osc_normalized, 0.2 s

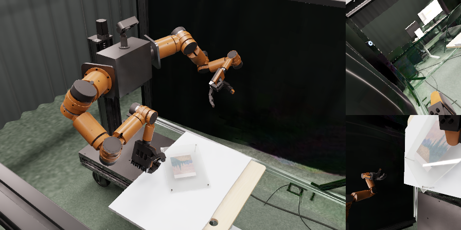R 394 -290 100, 26 85 -46, 63 21 75, 34, tips -96 -78 145, -93 -110 148, -69 -128 146, -37 -90 43, -19 -110 35. L 433 510 181, 93 1 -37, 1 -100 0, 151, tips -94 46 167, -183 208 115, -159 231 111, -37 91 43, -19 109 35. Camera 1210 -1358 1351, -46 68 -56, 83 56 0

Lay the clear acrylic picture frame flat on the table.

[0.000, -0.001, -0.059, 0.000, 0.000, 0.000, 0.55, 0.000, 0.000, 0.000, 0.000, 0.000, 0.000, 0.000, 0.000, 0.000, 0.000, 0.000, 0.000, 0.000, 0.000, 0.000, 0.000, 0.000, 0.000, 0.000, 0.000, 0.000, -1.00, 0.000, 0.000, 0.000, 0.000, 0.000, 0.000, 0.000, 0.000, 0.000, 0.000, 0.000, 0.000, 0.000, 0.000, 0.000]
